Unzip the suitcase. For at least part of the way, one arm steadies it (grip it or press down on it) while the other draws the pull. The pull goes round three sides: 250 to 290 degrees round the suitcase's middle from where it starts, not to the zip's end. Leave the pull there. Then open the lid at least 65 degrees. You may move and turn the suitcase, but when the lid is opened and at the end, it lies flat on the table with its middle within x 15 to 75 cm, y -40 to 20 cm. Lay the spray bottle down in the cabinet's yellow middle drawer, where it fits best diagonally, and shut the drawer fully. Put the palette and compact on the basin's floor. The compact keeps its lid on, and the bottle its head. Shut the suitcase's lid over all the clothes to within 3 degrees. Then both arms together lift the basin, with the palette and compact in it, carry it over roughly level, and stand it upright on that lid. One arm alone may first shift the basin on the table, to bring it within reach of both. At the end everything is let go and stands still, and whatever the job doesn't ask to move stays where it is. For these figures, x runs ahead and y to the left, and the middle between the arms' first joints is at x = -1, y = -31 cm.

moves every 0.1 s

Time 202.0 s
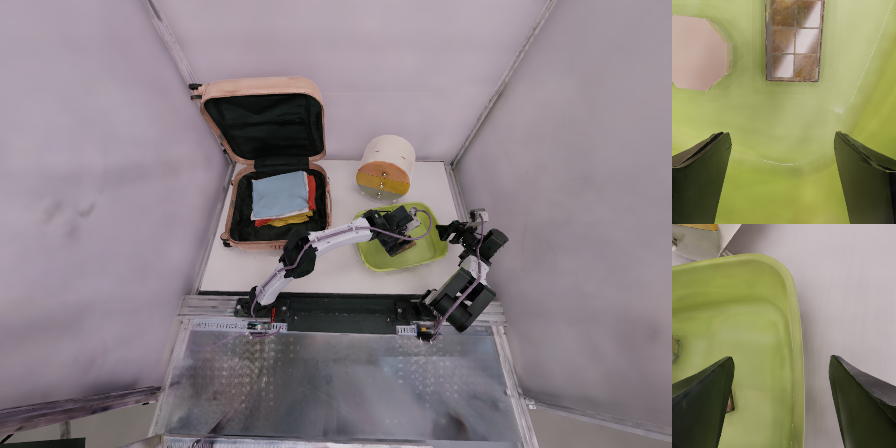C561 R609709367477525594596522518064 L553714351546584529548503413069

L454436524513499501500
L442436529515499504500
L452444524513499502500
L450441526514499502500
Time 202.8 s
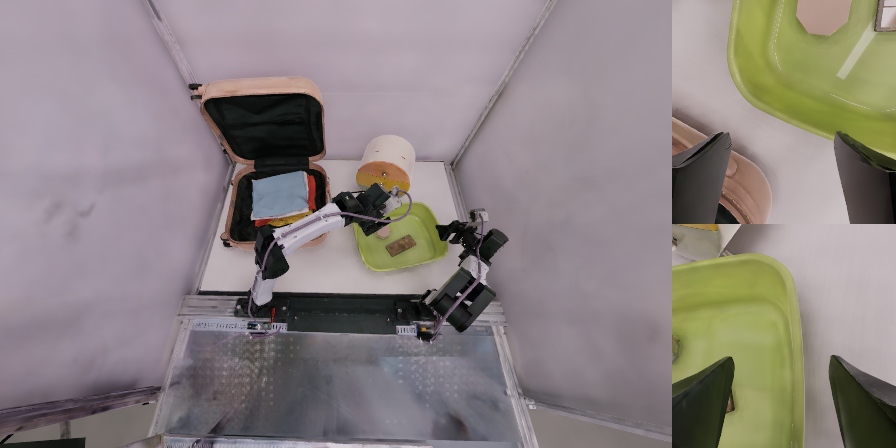C561 R609709367477525594596522518064 L530691365541578547547526416069

L444449526516499506500
L441453526516499508496
L440453526516498508500
L443453523515498508500
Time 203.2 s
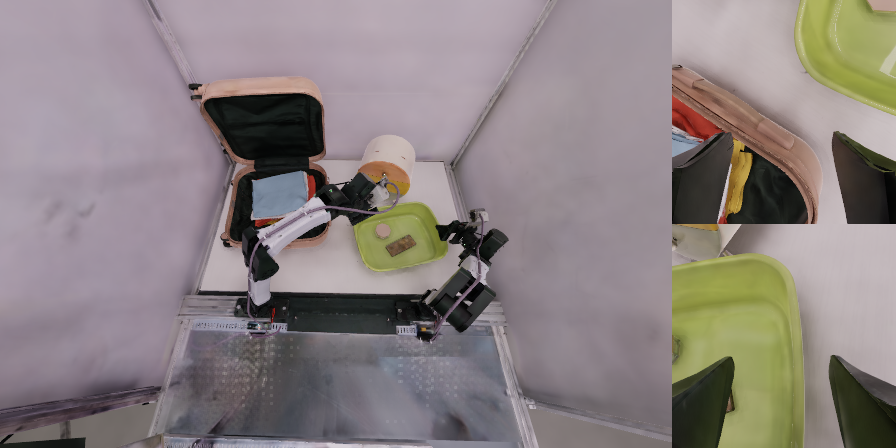C561 R609709367477525594596522518064 L517682373536574557545540420066

L457463514511499506500
L458465513511499506500
L456465514511498506500
L449461516513498507500
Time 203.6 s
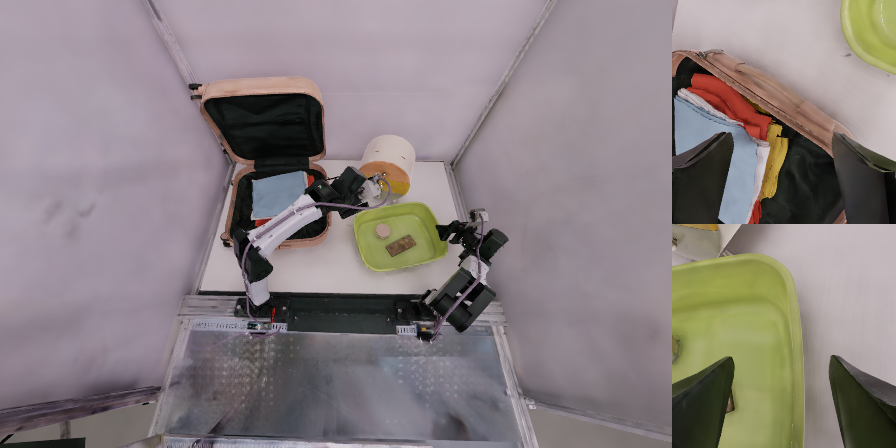C561 R609709367477525594596522518064 L508677377531571563541550423066

L456463513511497504500
L455461512512497505500
L456461513512497505500
L451461515513497507500
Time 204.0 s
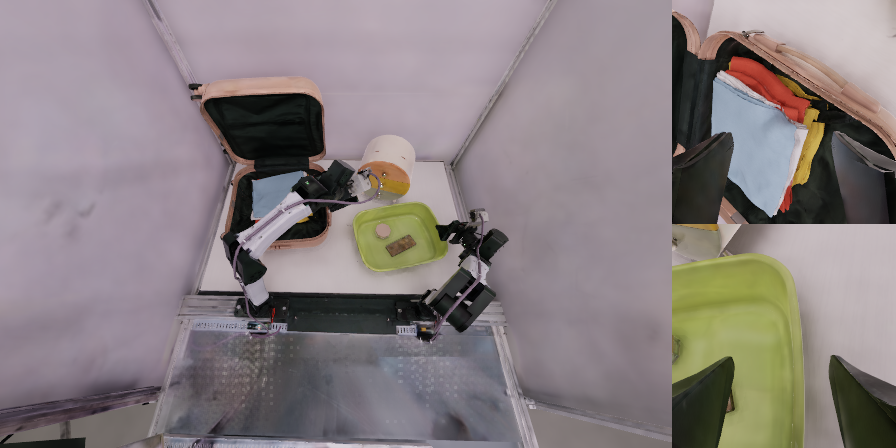C561 R609709367477525594596522518064 L499671382526568569538558428066

L457466512511497505500
L457463511512497505500
L457461511513497505500
L452458514514497505500
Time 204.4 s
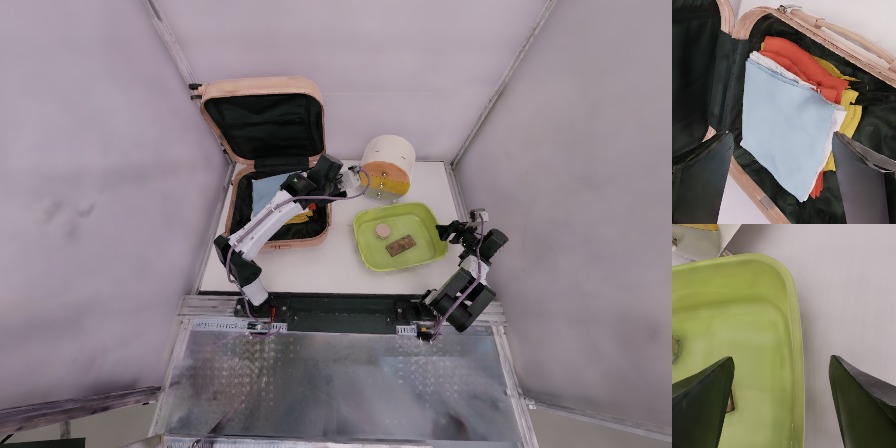C561 R609709367477525594596522518064 L489666386520564574534566433066

L459462511512497503500
L459460511513497503500
L459459510514497504500
L454458512515496506500
